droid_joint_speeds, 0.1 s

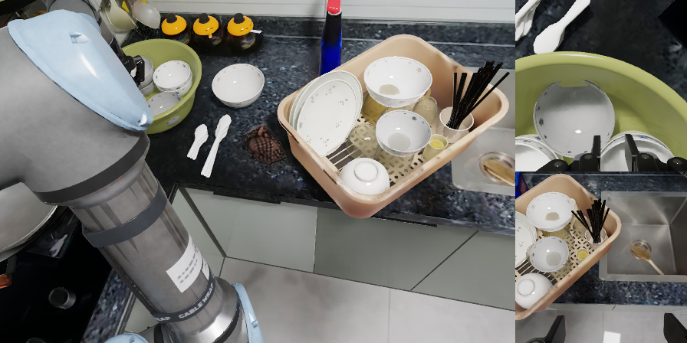R joints -71 -52 -112 -77 82 15, 369 -307 428, 50 2 -87, 3 -100 0, 88. L joints -52 -113 -90 -66 87 171, 587 519 139, 4 -4 -100, -72 69 -6, 25. Camera 52 -4 761, 49 21 -85, 21 -97 -12

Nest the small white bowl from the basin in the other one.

[0.00, 0.00, 0.00, 0.00, 0.00, 0.00, 0.00, 0.02, -0.19, -0.15, 0.30, -0.01, 0.02, 0.72]
